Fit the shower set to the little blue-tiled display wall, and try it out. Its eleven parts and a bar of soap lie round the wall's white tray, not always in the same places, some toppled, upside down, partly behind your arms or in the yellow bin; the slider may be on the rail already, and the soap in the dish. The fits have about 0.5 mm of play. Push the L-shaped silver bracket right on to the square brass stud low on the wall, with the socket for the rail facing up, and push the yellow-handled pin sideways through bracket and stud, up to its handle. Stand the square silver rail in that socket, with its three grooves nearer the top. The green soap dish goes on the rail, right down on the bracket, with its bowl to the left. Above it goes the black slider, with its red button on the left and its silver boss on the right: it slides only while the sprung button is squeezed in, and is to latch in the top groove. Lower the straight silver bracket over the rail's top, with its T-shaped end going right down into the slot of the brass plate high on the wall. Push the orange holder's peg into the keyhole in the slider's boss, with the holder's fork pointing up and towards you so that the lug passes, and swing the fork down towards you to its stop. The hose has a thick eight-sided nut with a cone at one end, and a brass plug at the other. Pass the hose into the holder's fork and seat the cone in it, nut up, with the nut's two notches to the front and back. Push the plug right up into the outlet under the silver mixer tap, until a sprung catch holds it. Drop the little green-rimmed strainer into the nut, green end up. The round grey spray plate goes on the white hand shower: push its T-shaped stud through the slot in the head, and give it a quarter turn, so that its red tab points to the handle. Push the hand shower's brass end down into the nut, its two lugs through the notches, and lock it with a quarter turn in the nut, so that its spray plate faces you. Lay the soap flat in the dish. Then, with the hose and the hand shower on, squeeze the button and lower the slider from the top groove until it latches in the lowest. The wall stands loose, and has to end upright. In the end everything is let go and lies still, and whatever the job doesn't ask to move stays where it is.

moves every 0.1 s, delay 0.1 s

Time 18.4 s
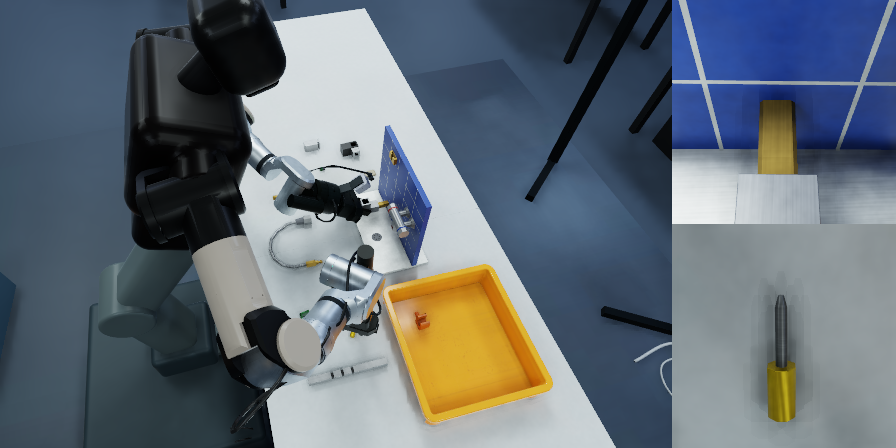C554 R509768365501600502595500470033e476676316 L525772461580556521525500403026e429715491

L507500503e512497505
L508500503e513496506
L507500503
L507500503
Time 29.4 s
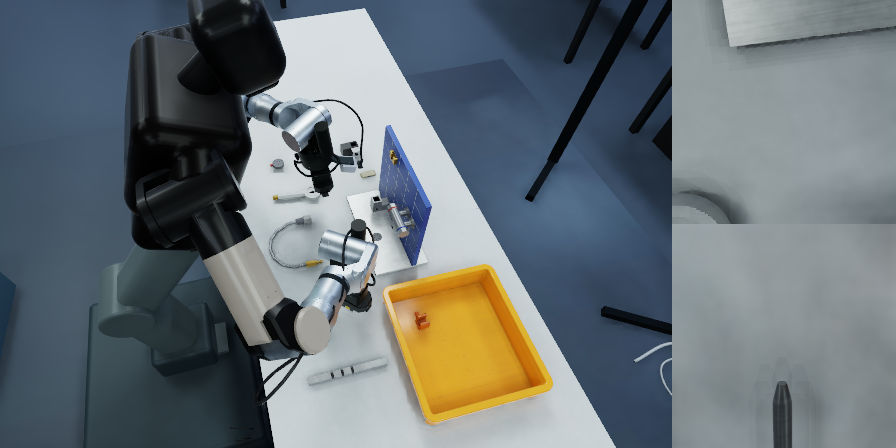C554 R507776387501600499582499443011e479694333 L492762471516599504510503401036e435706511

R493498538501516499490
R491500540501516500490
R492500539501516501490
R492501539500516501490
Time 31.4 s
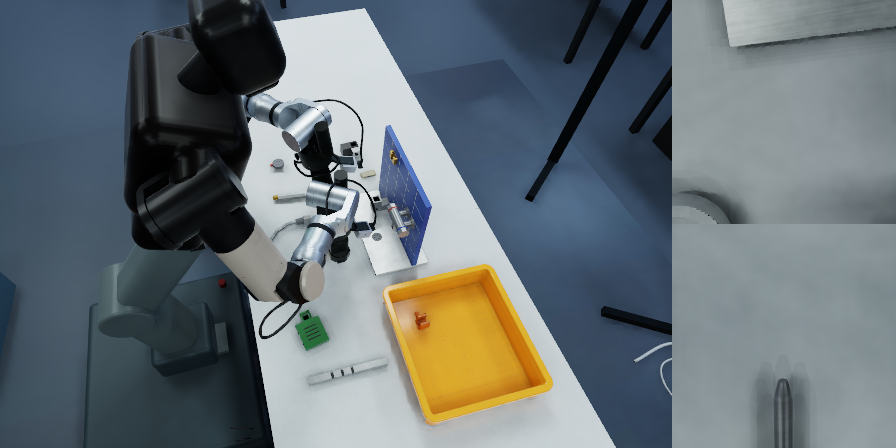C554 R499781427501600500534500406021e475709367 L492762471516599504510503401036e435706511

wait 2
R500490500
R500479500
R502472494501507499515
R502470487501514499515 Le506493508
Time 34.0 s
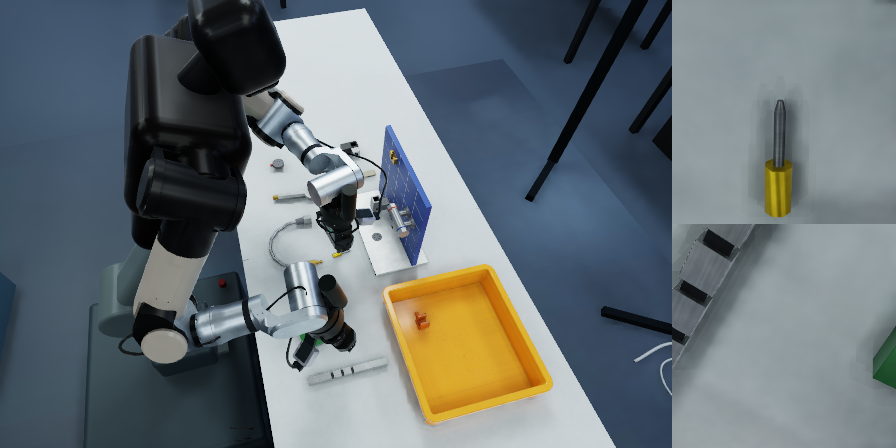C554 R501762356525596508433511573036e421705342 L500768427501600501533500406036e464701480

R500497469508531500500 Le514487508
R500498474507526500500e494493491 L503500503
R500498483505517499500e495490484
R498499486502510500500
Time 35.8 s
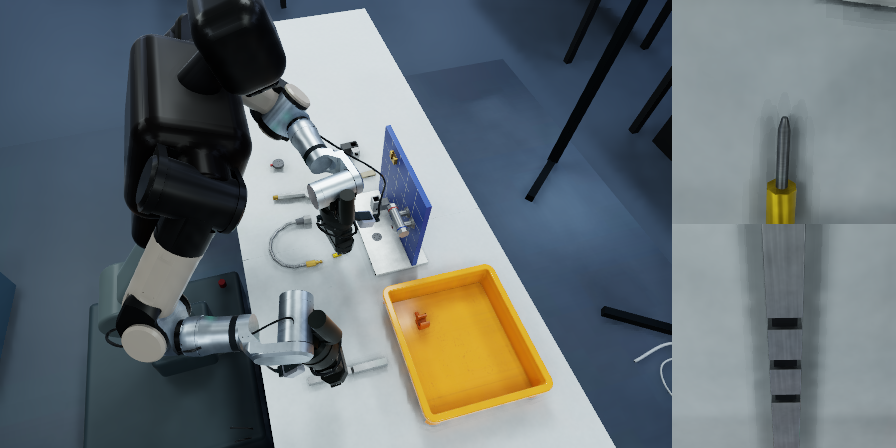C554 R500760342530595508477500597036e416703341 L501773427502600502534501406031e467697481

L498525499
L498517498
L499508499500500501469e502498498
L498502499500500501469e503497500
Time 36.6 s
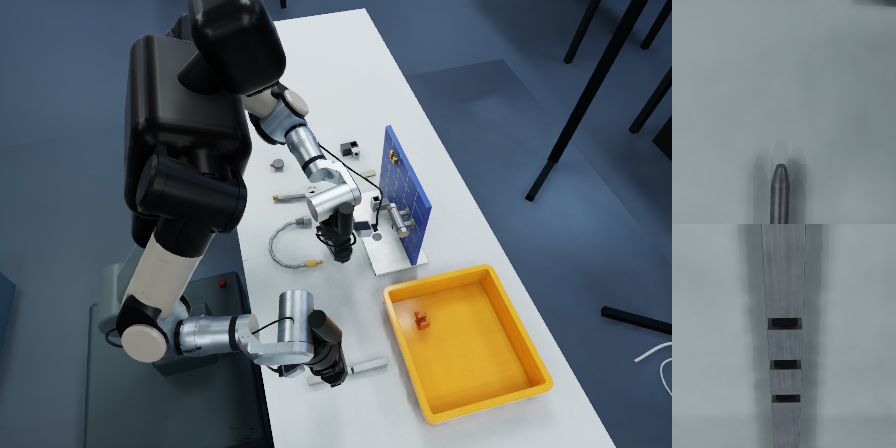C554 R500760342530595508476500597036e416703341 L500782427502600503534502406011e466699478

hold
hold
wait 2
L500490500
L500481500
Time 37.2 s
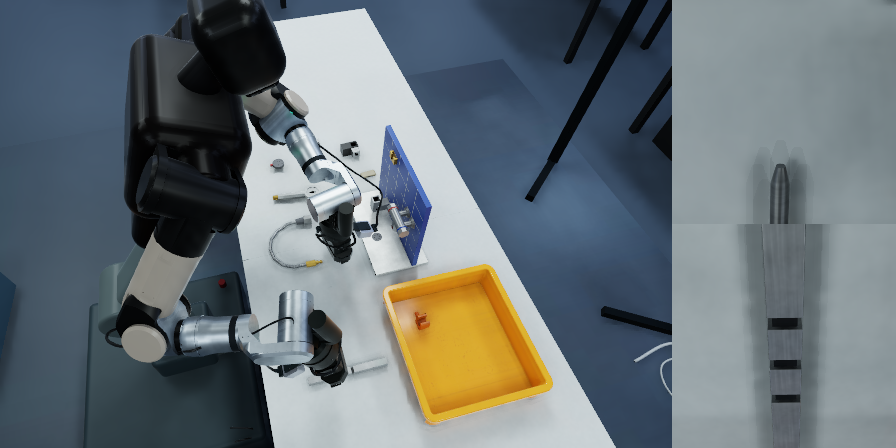C554 R500760342530595508476500597036e416703341 L500781427502600503533502406011e467698478

L498470505501504498490
L494464510502507496490
L490468519505513492490
L486474527509519488490
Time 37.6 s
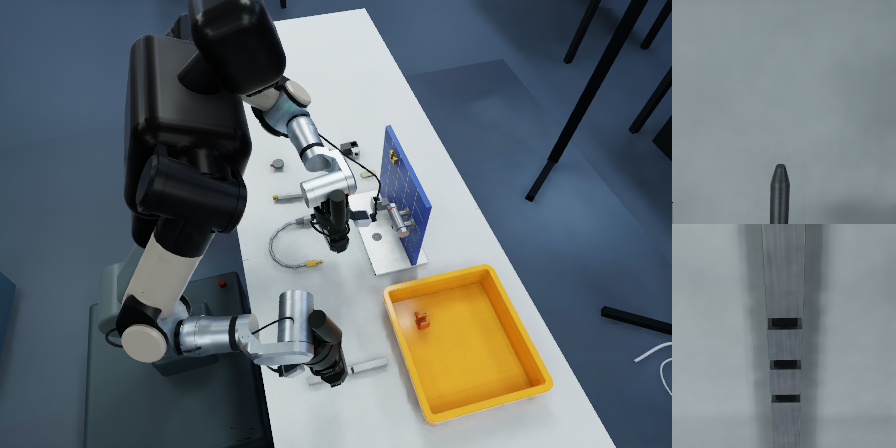C554 R500760342530595508476500597036e416703341 L498769429508600505526502403011e468696485

L490483532511523488490
L498488534511524489490e508481527
L506492537513523490490e510478525
L511495536513524491490
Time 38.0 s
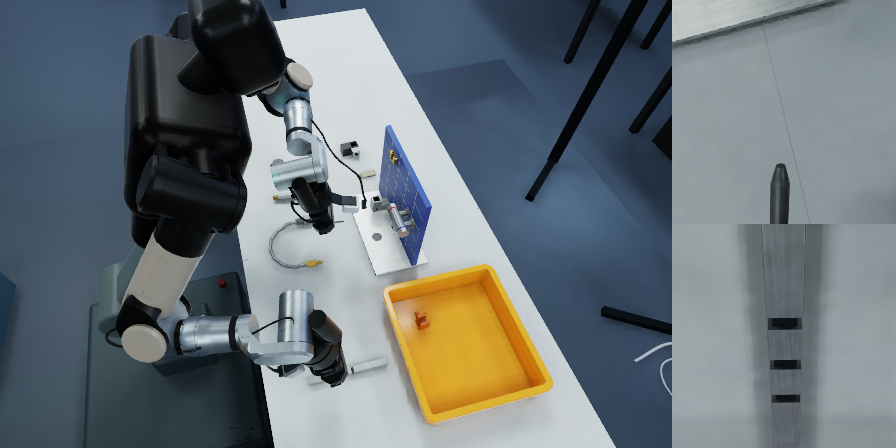C554 R500760342530595508476500597036e416703341 L496762442528595514495516401011e470690497

L512497535514524492490
L513498536515523492490
L514500533515524493490
L514501533515524494490
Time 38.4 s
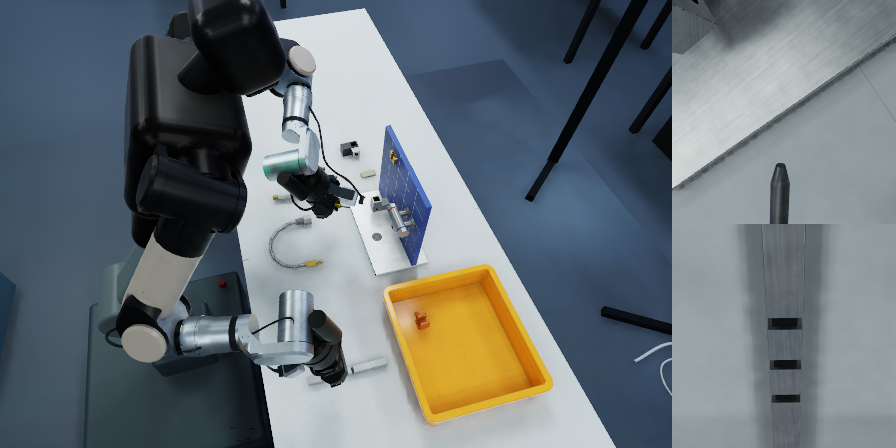C554 R500760342530595508476500597036e416703341 L502760456546587519464538415011e472683504

L516502532516523495490
L517504533517523496490
L522508531516522496490
L525512531516520496490e488503516
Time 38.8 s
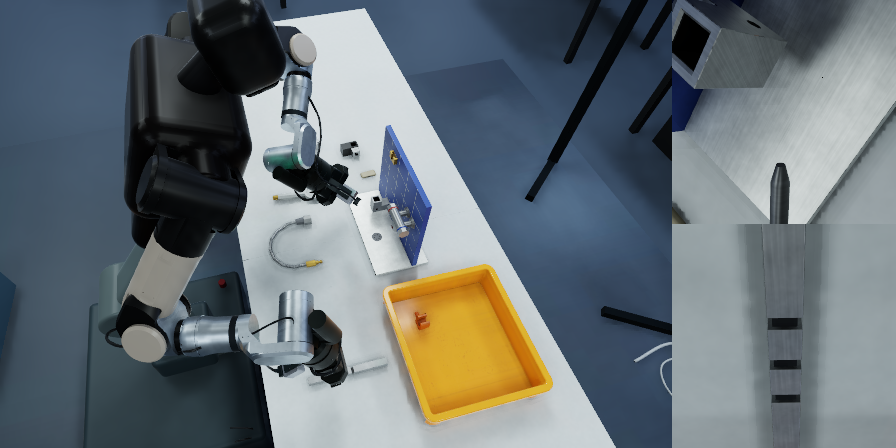C554 R500760342530595508476500597036e416703341 L509762469559578520442558443011e472677510

L528516529515518497490e485510514
L527522528513515499490
L527518519511513499490
L523515510509510499490e494512498
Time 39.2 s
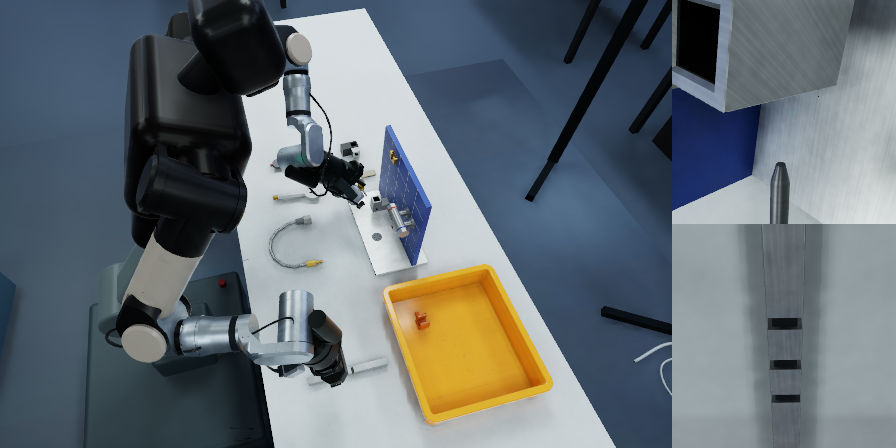C554 R500760342530595508476500597036e416703341 L522769480567572518433570474011e469679513

L515508495504506499490e491517497
L504505489
L501502490
L500500498
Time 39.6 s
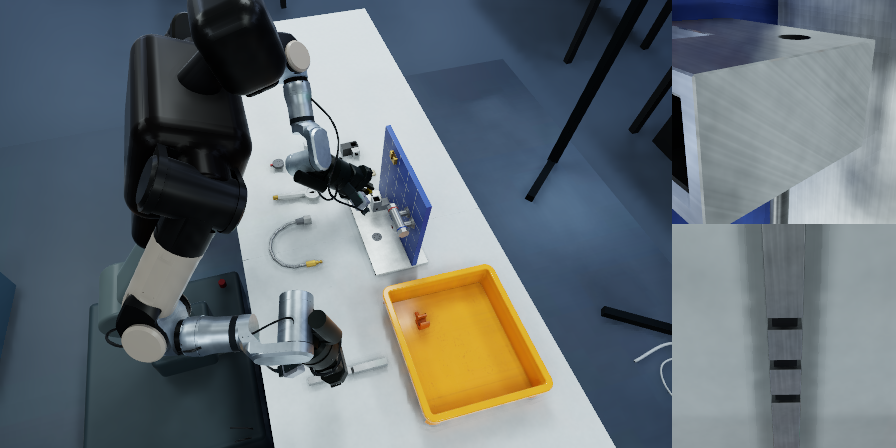C554 R500760342530595508476500597036e416703341 L527771478570570517432572483011e468683512

hold
hold
hold
hold
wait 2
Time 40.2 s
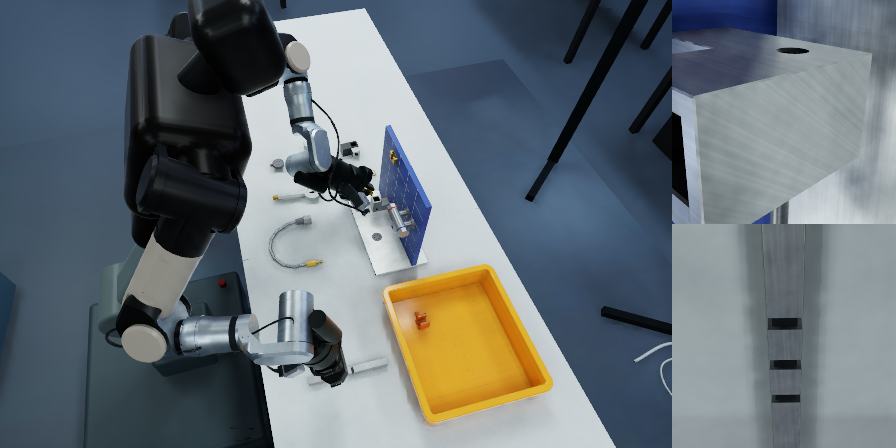C554 R500760342530595508476500597036e416703341 L527771478570570517432572483011e468683511

hold
L500501499
L499501498
L499500497
L499500497e492507504
L500500497e491508504
L499502499
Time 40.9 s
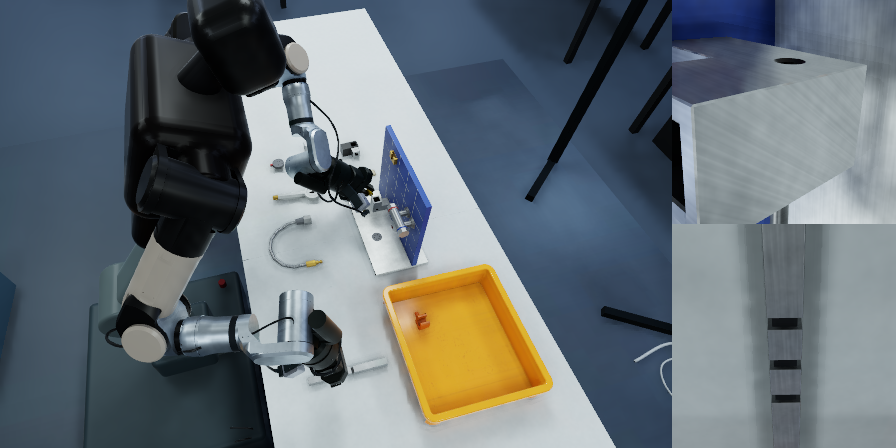C554 R500760342530595508476500597036e416703341 L527772477570570517432572483011e467685511

L501500498
L501500497
L501500496
L501500496
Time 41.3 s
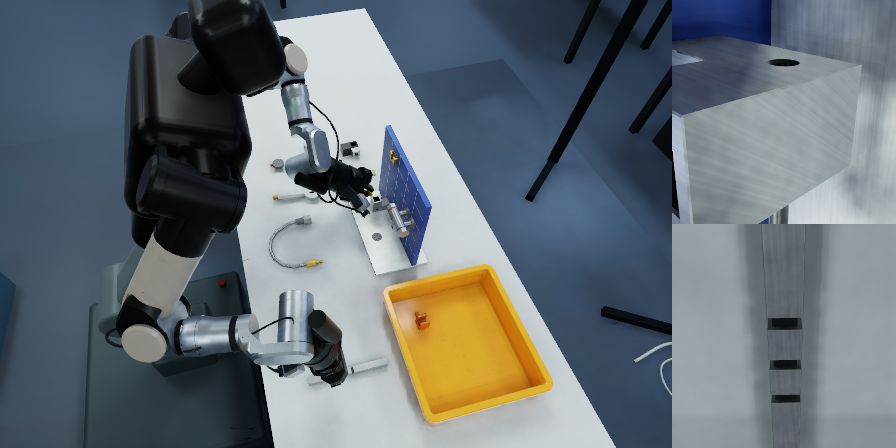C554 R500760342530595508476500597036e416703341 L527772477569570517432572483011e466686511

L501500497
L501500498e497503501
Le496503502
hold
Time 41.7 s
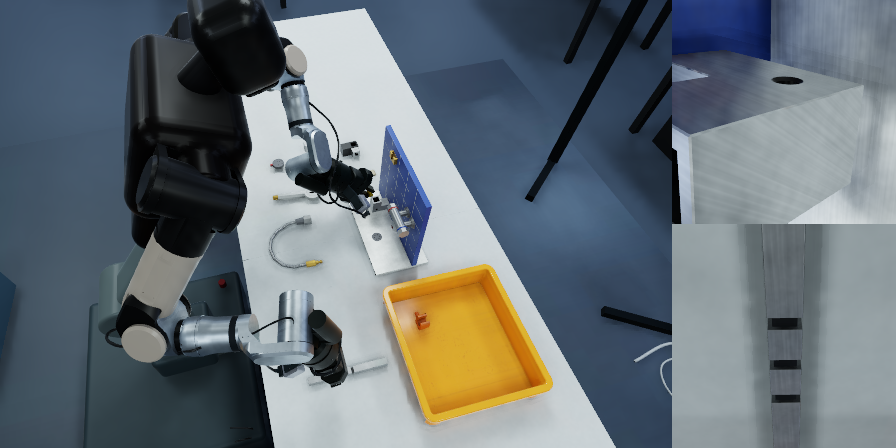C554 R500760342530595508476500597036e416703341 L527772476569570517432571483011e465686511

hold
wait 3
L501500497
L501499495501501501490
L502499494
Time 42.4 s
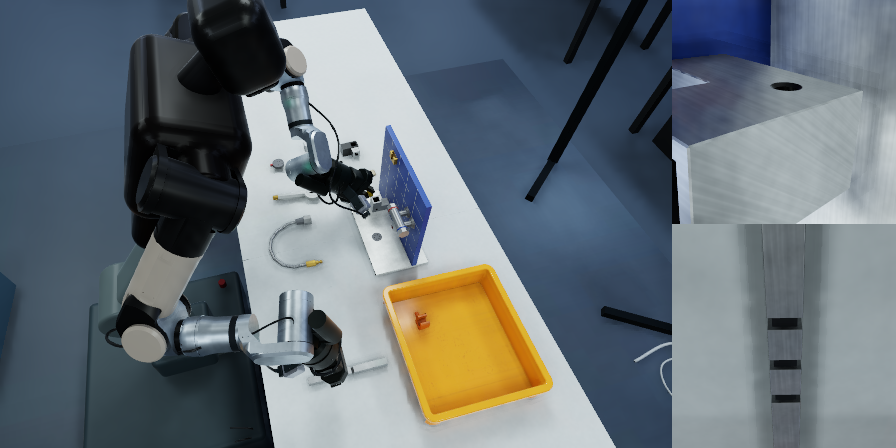C554 R500760342530595508476500597036e416703341 L527772475569570517432571483011e465687511

L502500493
L502500491
L502500491
L502500491
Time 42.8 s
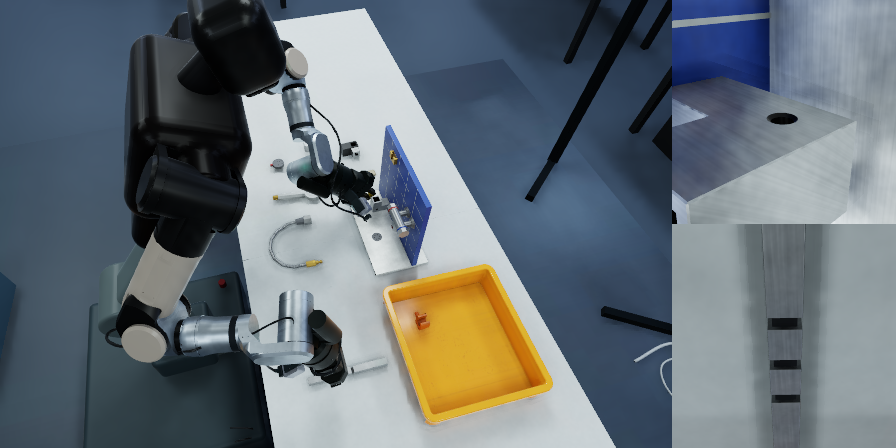C554 R500760342530595508476500597036e416703341 L528772473569570518432571484011e466687509

L502500491
L501500492
L501499492
L501499494
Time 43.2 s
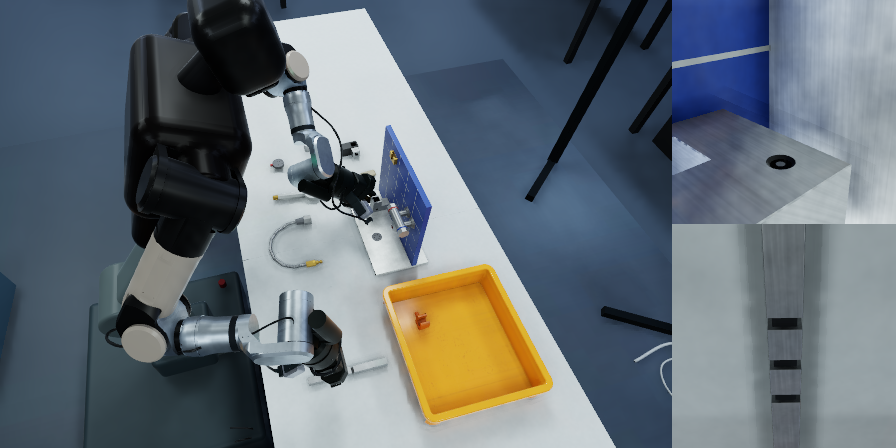C554 R500760342530595508476500597036e416703341 L529772471569570518432571484011e467688507

L500500496
L500500497
L500500497
L500500497
L500500497
L500500497
L500500497
L500500498
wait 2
L500500498
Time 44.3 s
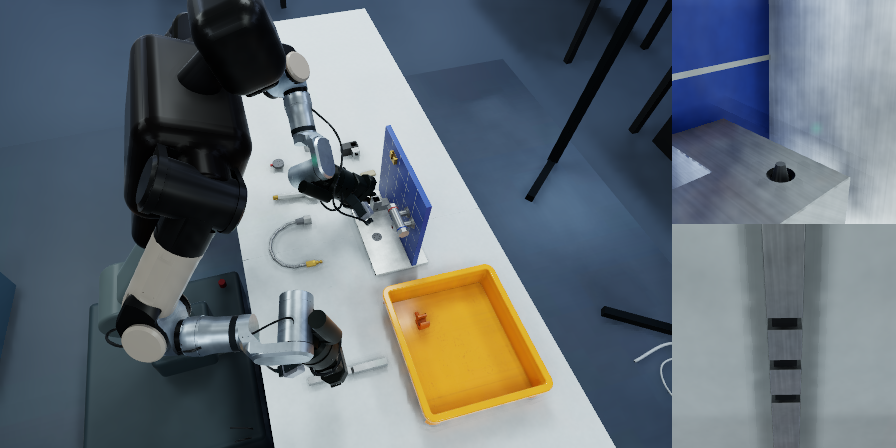C554 R500760342530595508476500597036e417703341 L529772470569570518432571484011e467688506

L501500497
L501500498
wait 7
R502508501
R504517501
R507528503
R508535504e510502496
R508534505e511501493
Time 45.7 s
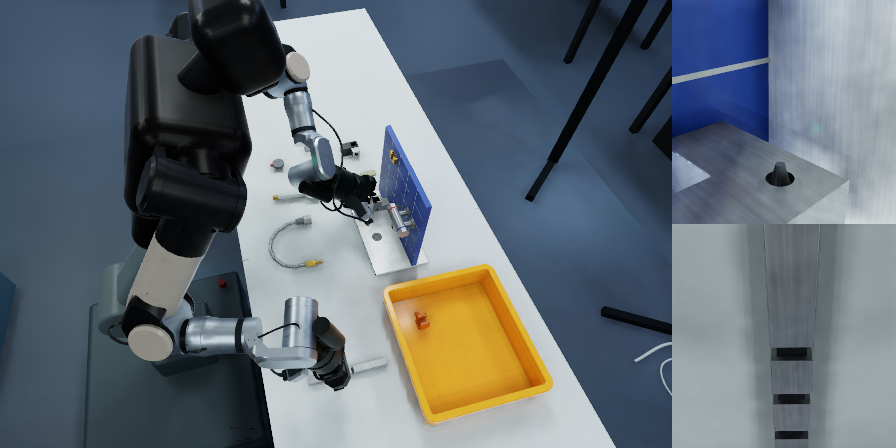C554 R502769342530595508477500597036e419704342 L529772470569570518432571484011e467688506

R508530502
R507522503
R506516503
R503508502500499500465e505499495
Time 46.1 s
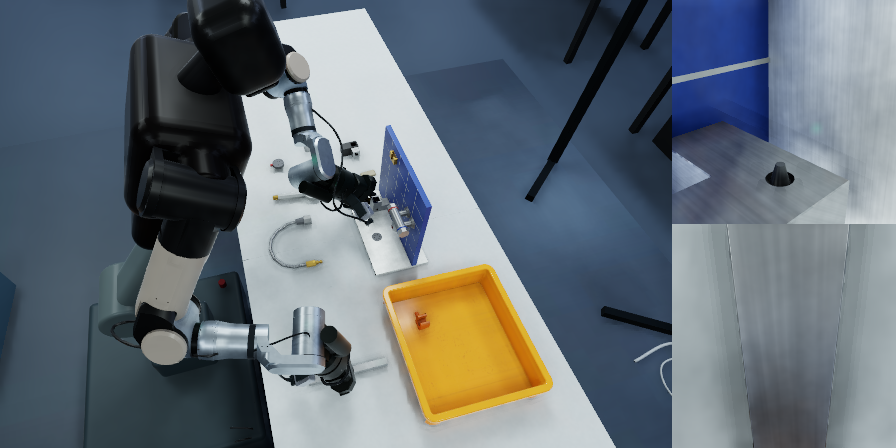C554 R505780343530595507477500597036e423705341 L529772470569570518432571484011e467688506

R501502502500499500465e502498494
R500500499499500500480
R500500500500500500486
R500500501500500500486
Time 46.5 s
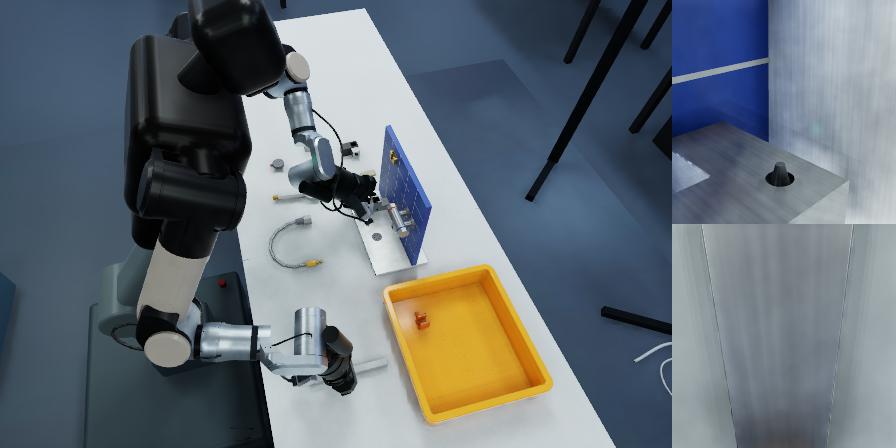C554 R506781343530595507476500597016e424705340 L529772470569570518432571484011e467688506

R500500501500500500486
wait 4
L500500499500500500514
L500500499500500500512
L500499499500500500508
L500499504
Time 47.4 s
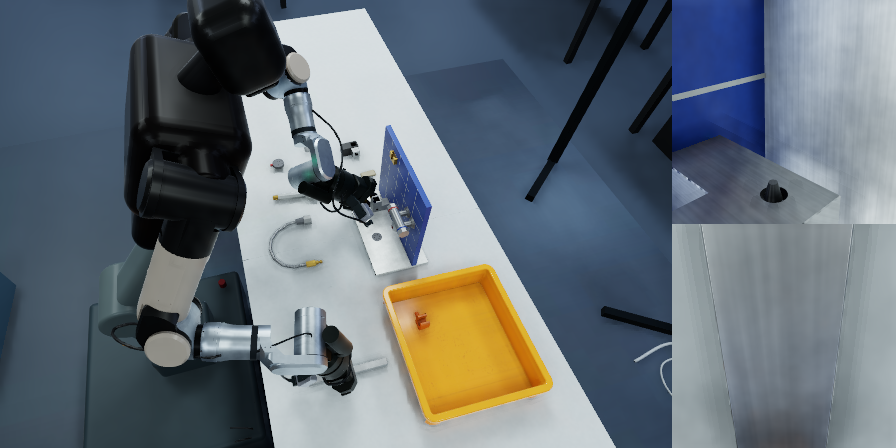C554 R506781343530595507476500597016e424705340 L529772468569571517431571484021e467688506

L500500504
L500500503
R500490500 L493494500
R500480500 L487487498
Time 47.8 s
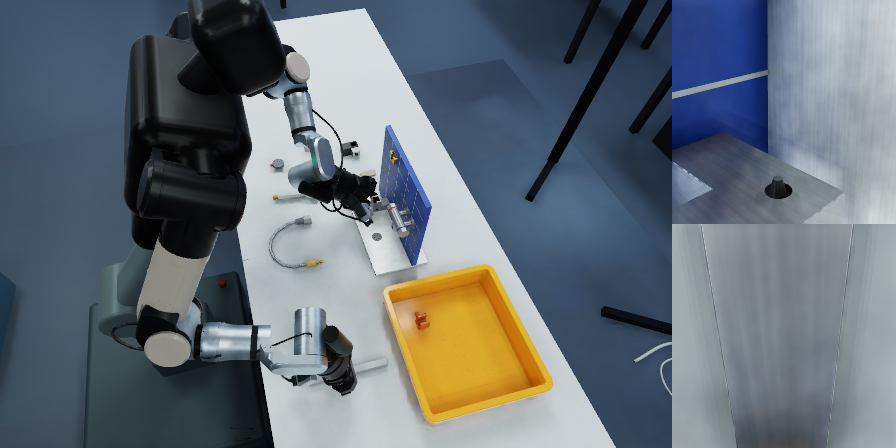C554 R506781343530595507476500597016e423705340 L529771469569570517432571484021e467688506

R500471505496496498490 L483481499501506497519
R499466511492492497490 L482478503503511494519
R498474524487485496490e493496497 L485483515506521489510
R497484532482481495490e495499501 L491486521508530485500
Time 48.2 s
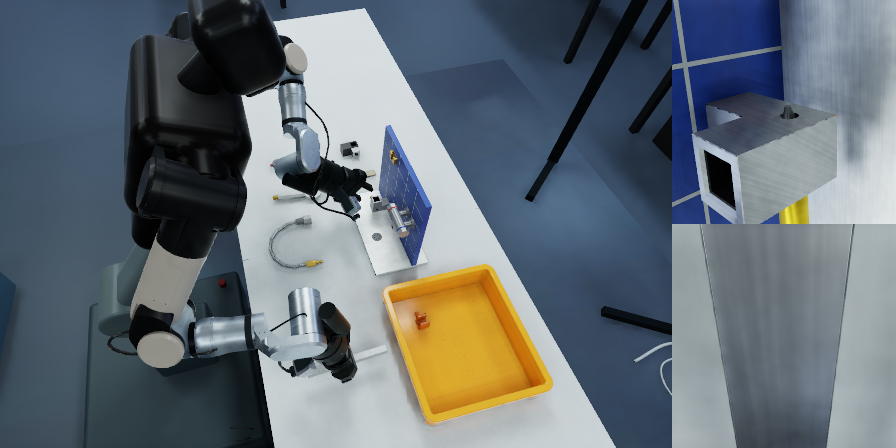C554 R505769347532595501468509594016e421704339 L523763469576564509436577495039e464685514

R495487537481479495490 L490490528510532485500e462486545
R495487537481479495490 L489490525509532485500e457488541
R496487538482479495490 L488491528509530485500
R497487539482479494490 L490491526509530485500
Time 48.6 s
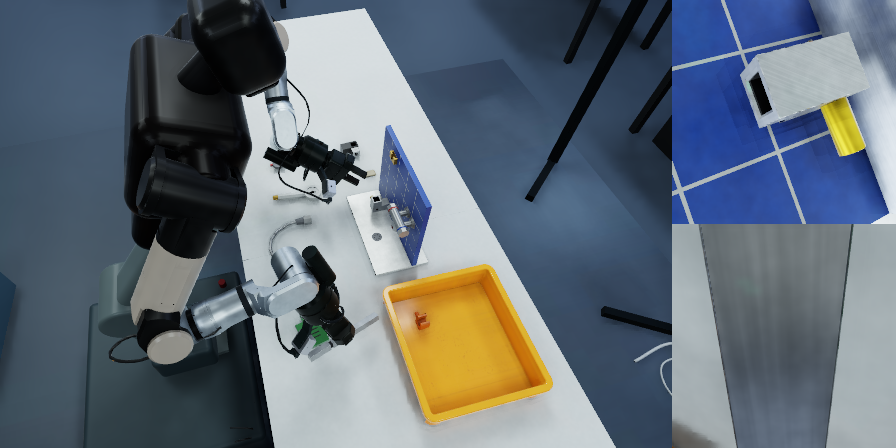C554 R504764361541590484444538573016e420705342 L520756477587543475464588530039e452678530

R499487538481480494490 L492494522508525488500
R499488539482480495490e519510506 L493495519508521490500e484495510
R501488539482479495490e524510505 L495496512506516493500e485500507
R503487538481479495490 L497499512503509496500
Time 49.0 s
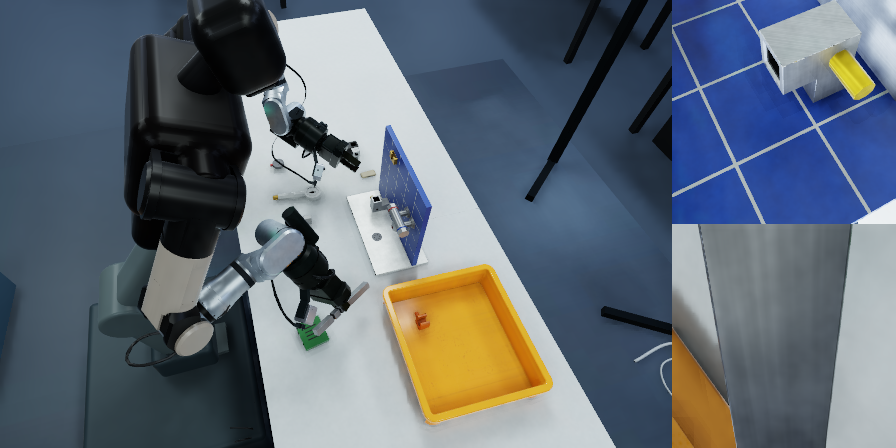C554 R504758377554580474430560540016e424709347 L518752485580532448495588547039e446674536

R504488539481480495490 L498500504501504498500
R505488539481480495490
R506488538481480495490
R507487539482480494490 Le491504502
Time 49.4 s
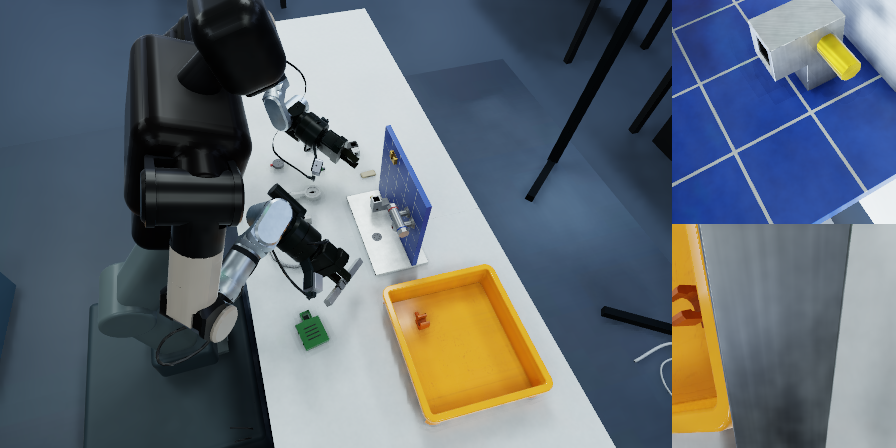C554 R505753392568567471429571498016e433713353 L517752487578531445500587549039e444674536

R508488539482480495490 Le490505502
R509488539481480495490 L499501502
R510487539481481494490
R511488539482481494490e513503520
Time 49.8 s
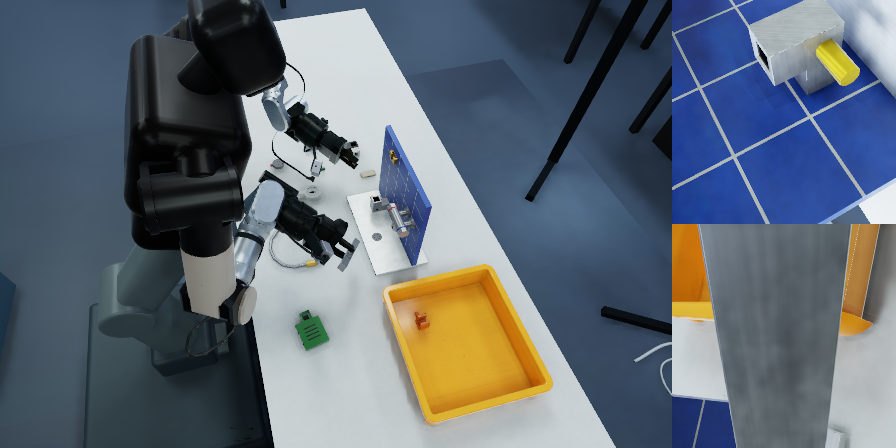C554 R509747409581554476441569458016e441716361 L517752486577531445500588548039e442675537

R513488539482481495490e513502519
R513488539482481495490
R515487540482481494490
R515488539482481495490
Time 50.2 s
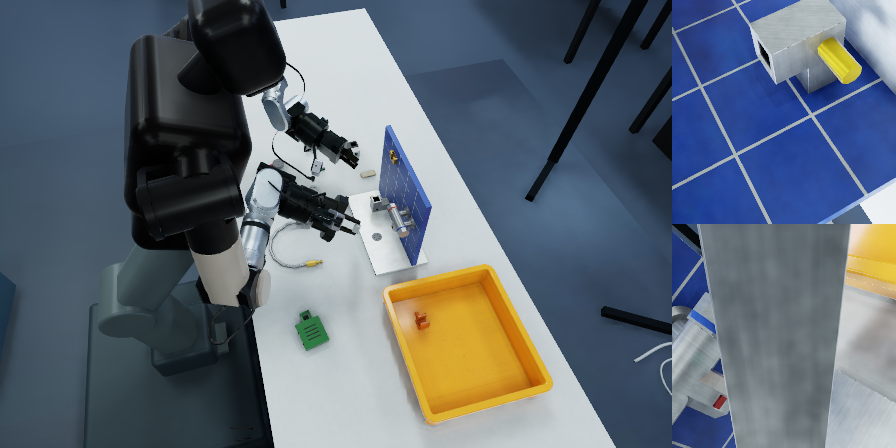C554 R514742425590542487463556426016e448716369 L517752487577531445500588548039e442675537

R516488539483481495490
R517488540483481495490
R518488540482481495490
R518487539483482494490
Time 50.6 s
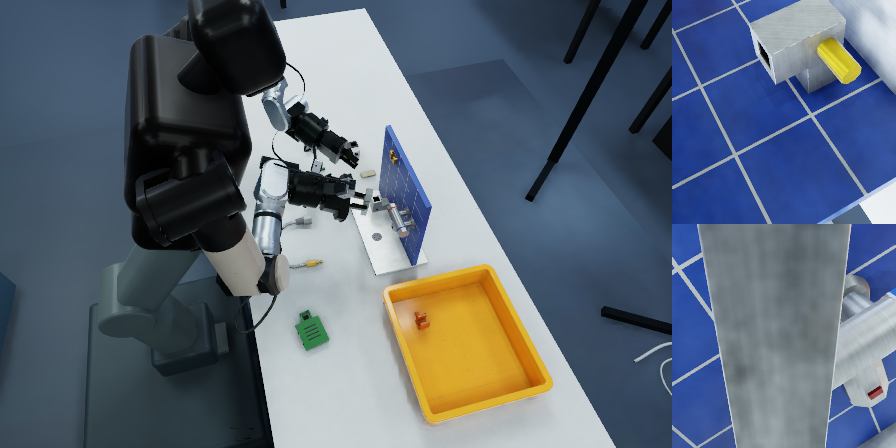C554 R521738442594535503490535407016e459715375 L517752487577531445500587548039e442675537

R518488538483482494490e536488514
R517488539483482495490e538485514
R516492531486485495490
R513499525489488496490
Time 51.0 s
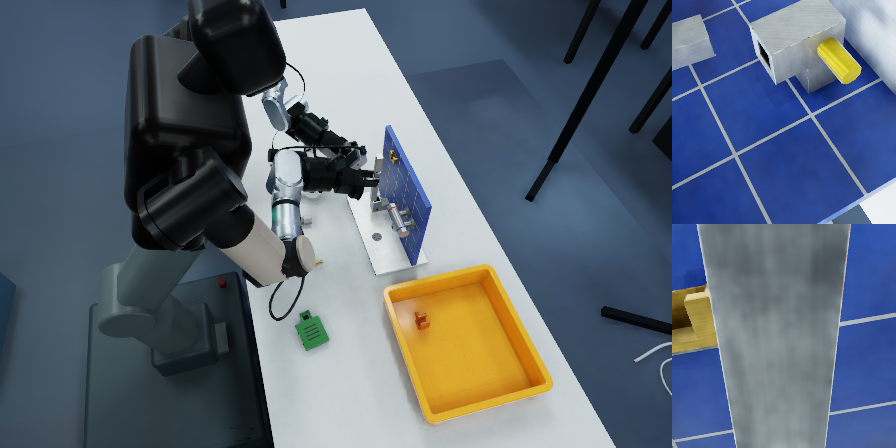C554 R528733458593531520517510402016e471711381 L517752487577531445500587548039e442675537

R508509512493494498490
R503514504
R500510500e506497502
R500503500e507496501
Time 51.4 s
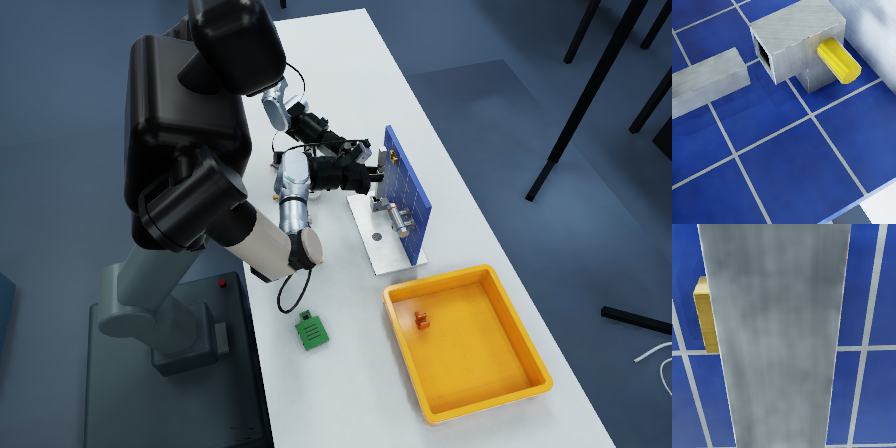C554 R531737463592530525525502403016e474709383 L517752487577531445500587548039e442675537

R502498500
hold
hold
R498504499
R496507499
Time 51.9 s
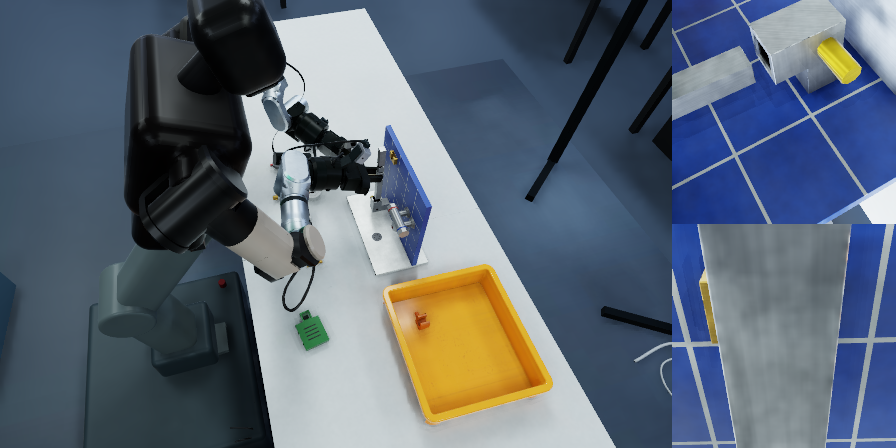C554 R530737463592530525526502403016e476708383 L517752487577531445500587548039e442675537

R497509499
R499509500
R500507501e507496503
R499508500e508496503
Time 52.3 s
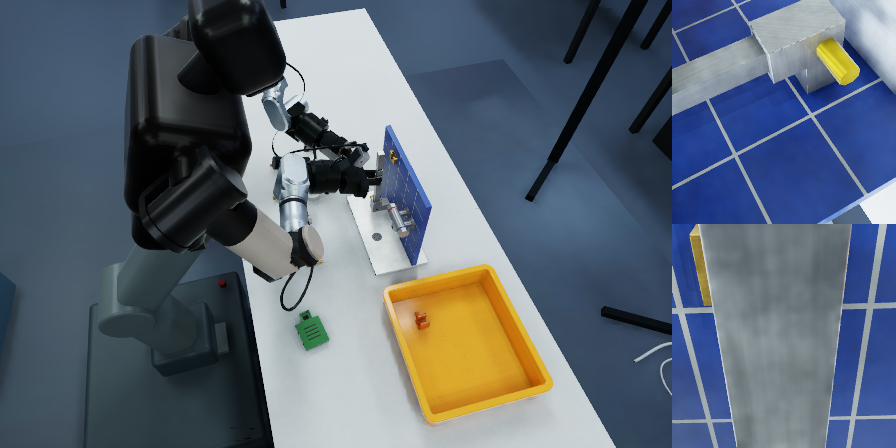C554 R530740463592530525525502403016e475708384 L517752487577531445500587548039e442675537

R501508501
R501508500
R500507500
R500508500
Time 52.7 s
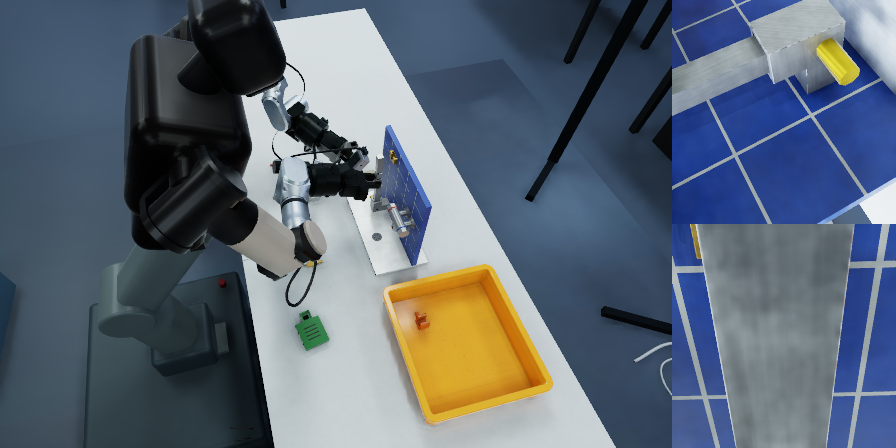C554 R530743463592530525525502403016e477707385 L517752487577531445500587548039e442675537

R501506500
R500503500e504498501
R500503499e504498501
R499503500
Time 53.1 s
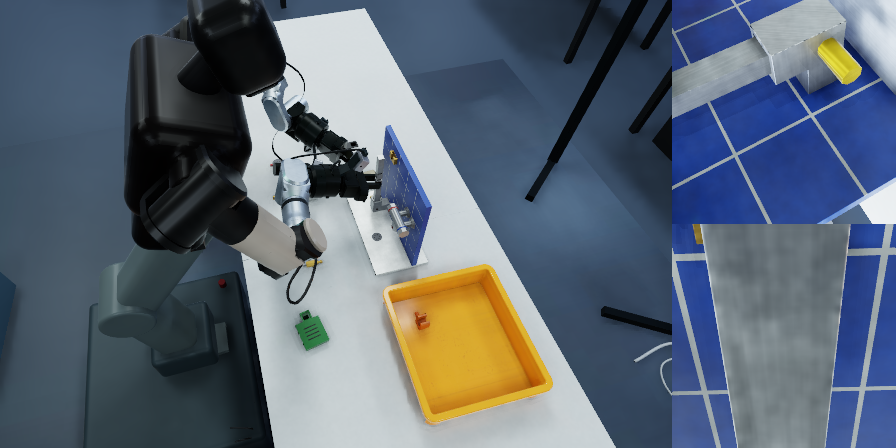C554 R530744463592529525525502403016e477707386 L517752487577531445500587548039e442675537

R499503499
R499503499
R499503499
R499503499
R499503499499500501515
R499503499499500501515
R500502500500500501512
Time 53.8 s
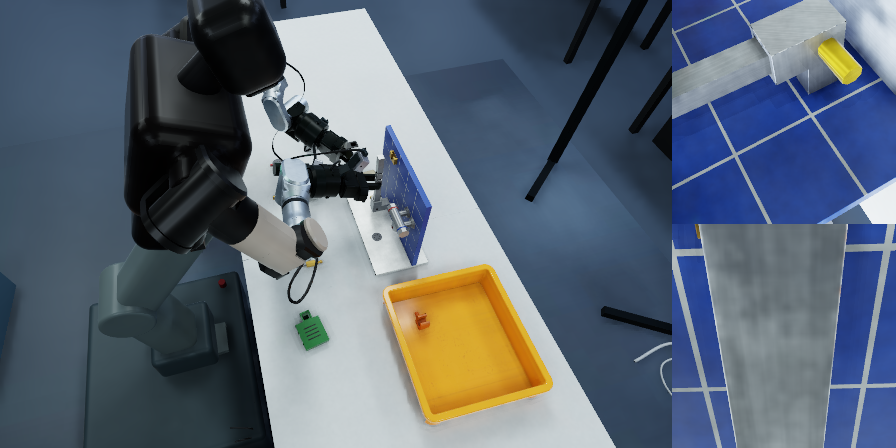C554 R530744463592530525525502403023e477707386 L517752487577531445500587548039e442675537

hold
hold
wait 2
R491497497
R481493494
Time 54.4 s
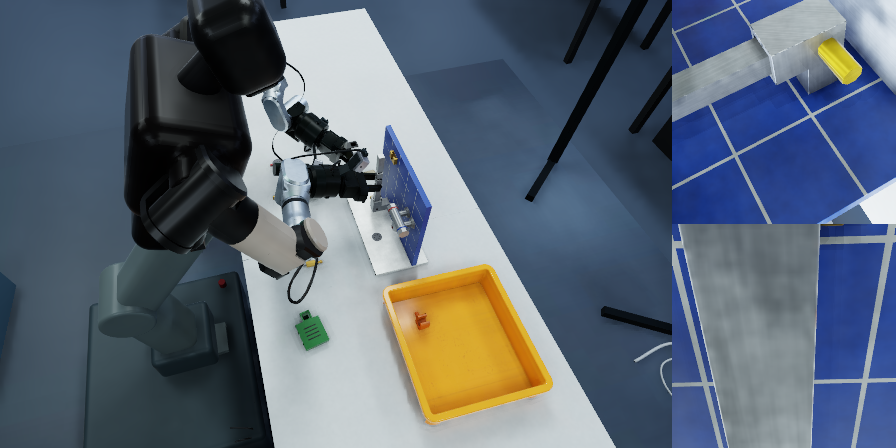C554 R529744463592531525525502403030e477707385 L517752487577531445500587548039e442675537

R469493486501501503516
R464495479502504506516
R469506466504509513508
R477514456507513518500
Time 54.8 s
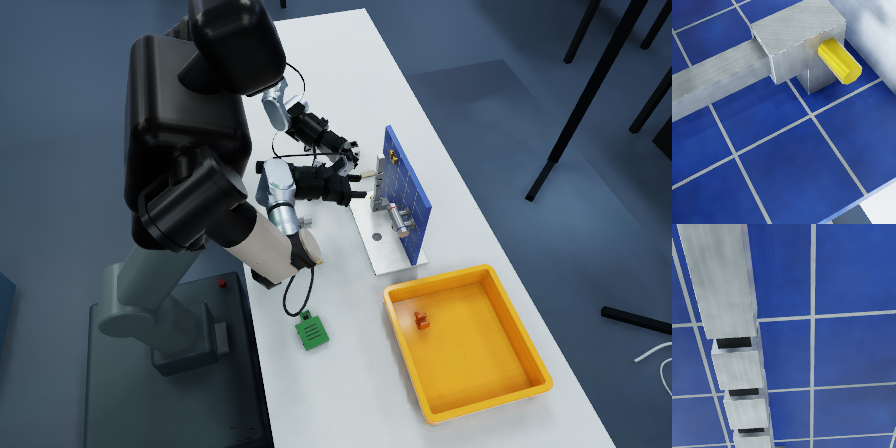C554 R517743455591537521520506402044e473710379 L517752487577531445500587548039e442675537

R481518450507516519500
R480518452507517519500
R480519453508518519500e468508471
R481519453508518519500e464507470
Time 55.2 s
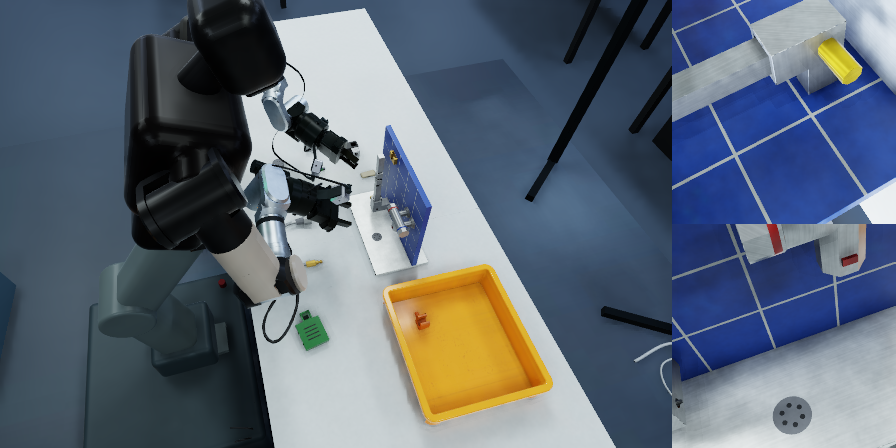C554 R508750435580559506493519402045e465713368 L517752487577531445500587548039e442675537

R479519452507518519500
R478517452507519518500
R476515453507520518500
R475513454507520518500e460496478
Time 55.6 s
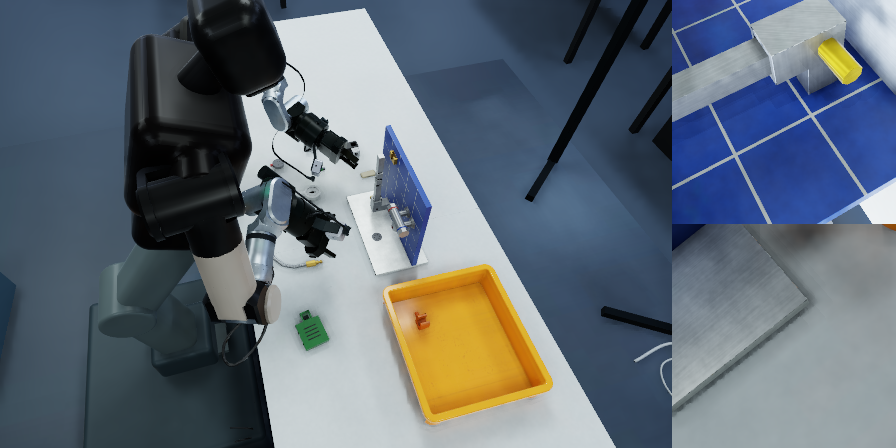C554 R499758416561579494461523411045e451714356 L517752487577531445500587548039e442675537

R473509455506521517500e456495481
R470507455506522518500
R472504457506522517500
R474502457505522516500
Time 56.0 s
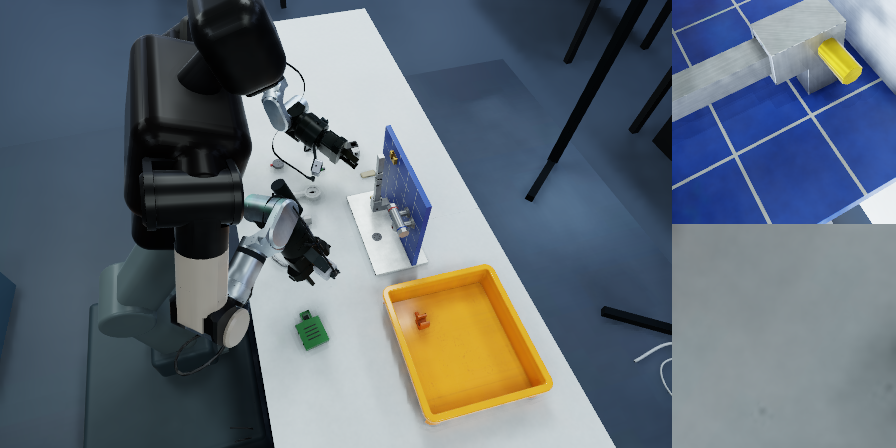C554 R487762397535593488430517430045e437712348 L517752487577531445500587548039e442675537

R479501464504520515500e474493495
R485501469503518513500e481495500
R491501480502513510500
R496501486501509507500
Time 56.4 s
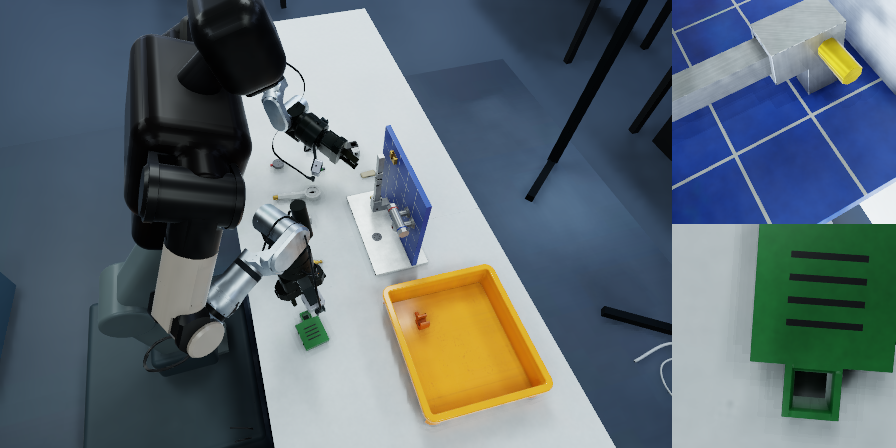C554 R479763383511599487412503452045e428709345 L517752487577531445500587548039e442675537

R498501495501505503500
R499501498
hold
hold
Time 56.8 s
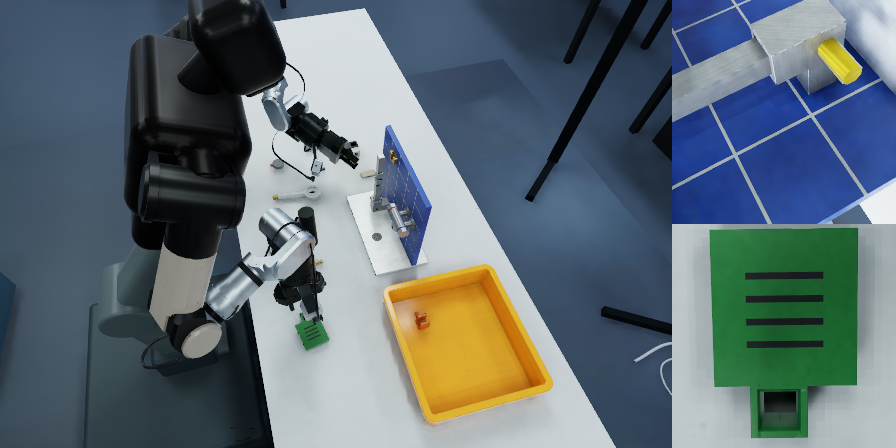C554 R478763380506599487409500458045e427709345 L517752487577531445500587548039e442675537

hold
R501511500
R502522499
R501532497
R501537496500500499500
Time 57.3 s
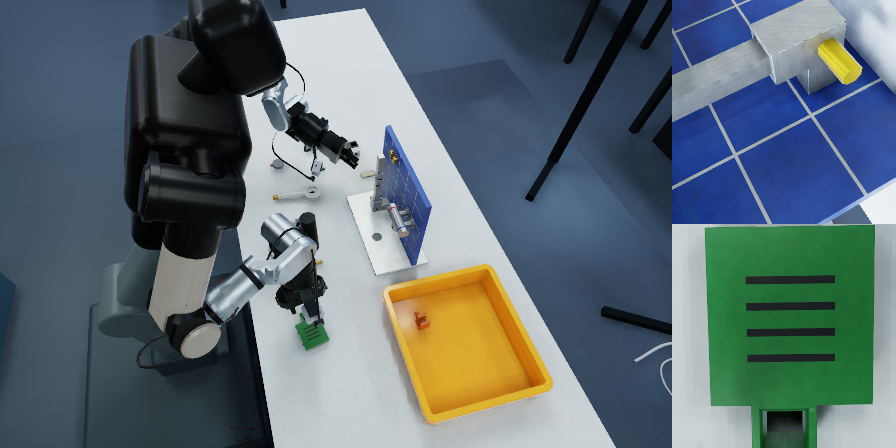C554 R479769380506599488409500458045e427709345 L517752487577531445500587548039e442675537

R500530496e504498494
R500522496e507499494
R502511499500499500460
R500503500500499501460
